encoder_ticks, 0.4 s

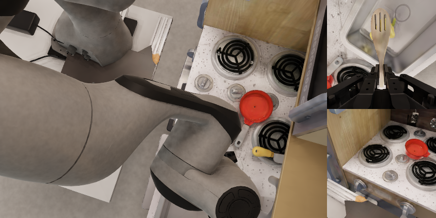R joints -101 36 58 -140 -36 139 -7, 348 -228 128, -9 26 -96, -78 -62 -9, 8. Camera 261 -302 909, -7 21 -98, 95 31 0
901,2453,2705,458,1638,3628,1969,8

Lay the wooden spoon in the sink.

910,2588,2596,608,1558,3624,1774,0
